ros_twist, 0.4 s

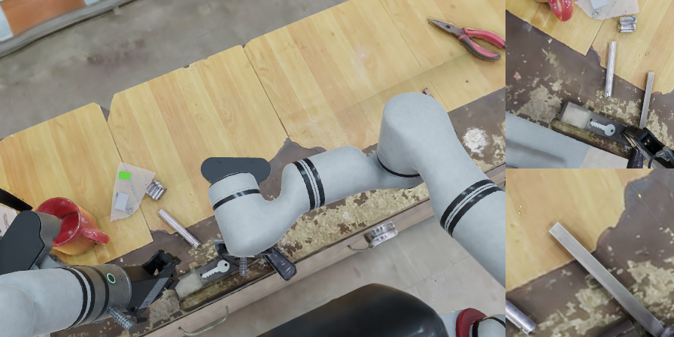R 249 2 36, 0 -1 -100, -42 -91 1, 29. L 233 121 219, 0 -35 -94, 44 -84 32, 0. Camera 135 44 911, 27 -13 -95, -43 -90 0

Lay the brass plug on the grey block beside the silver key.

right_twist: {linear: {x: 0.000, y: -0.012, z: 0.102}, angular: {x: 0.00, y: 0.00, z: 0.01}}
right_gripper: {position: 0.043}
left_twist: {linear: {x: 0.000, y: 0.000, z: 0.000}, angular: {x: 0.00, y: 0.00, z: 0.00}}
left_gripper: {position: 0.000}
